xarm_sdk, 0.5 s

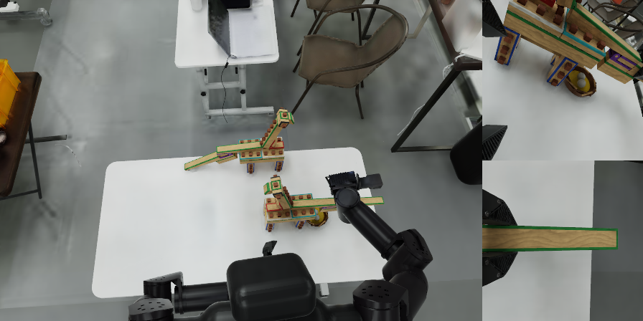R 454 -393 126, 0 -25 -97, -100 -2 1, 31. L 284 -117 107, 66 -38 -65, -75 -40 -53, 102. Camera 7 38 1464, 45 -2 -89, -7 -100 -1
right.set_servo_cartesian([454.0, -393.1, 125.8, 179.7, -14.5, -88.8])
right.set_gripper_position(258)
left.set_servo_cartesian([283.6, -117.0, 107.4, -140.7, -33.4, -86.1])
left.set_gripper_position(842)

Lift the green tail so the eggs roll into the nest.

right.set_servo_cartesian([454.5, -392.0, 121.7, 179.8, -11.7, -88.8])
right.set_gripper_position(0)
left.set_servo_cartesian([283.7, -116.8, 107.3, -140.8, -33.4, -86.0])
left.set_gripper_position(836)
